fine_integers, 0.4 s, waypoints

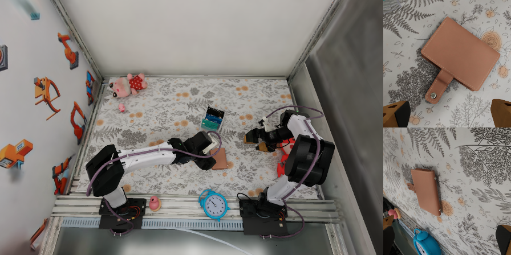R 264 -273 97, -2 68 -73, -4 -73 -68, 92. L 209 -59 89, 25 -45 -86, -76 -64 11, 70. Camera -118 -12 946, 48 2 -87, 2 -100 -1
26400,-27297,9681,-23916,416,462,9230,20871,-5886,8875,25181,-11217,6061,6957

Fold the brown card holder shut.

26392,-27245,10971,-23693,1,158,9300,20775,-8600,7714,28378,-6848,4044,7984
